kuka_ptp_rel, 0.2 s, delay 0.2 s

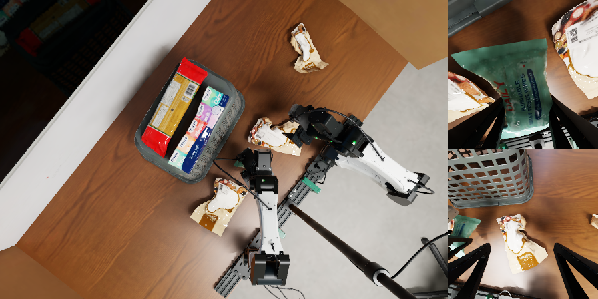R joints 2 42 44 -55 -6 0, 211 -228 186, 60 12 -79, 8 -99 -9, 90. L joints -55 99 68 -51 -2 -35, 209 -22 85, 13 -10 -99, -32 -95 5, 53. Camera 324 25 1275, 2 -3 -100, -79 -61 0

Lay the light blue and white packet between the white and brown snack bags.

R: PTP_REL {A1 -1.32, A2 0.16, A3 0.34, A4 -0.02, A5 0.35, A6 -0.82}
R: GRIP(90.4)
L: PTP_REL {A1 -0.11, A2 0.60, A3 -1.25, A4 2.46, A5 -0.11, A6 -0.08}
L: GRIP(13.4)
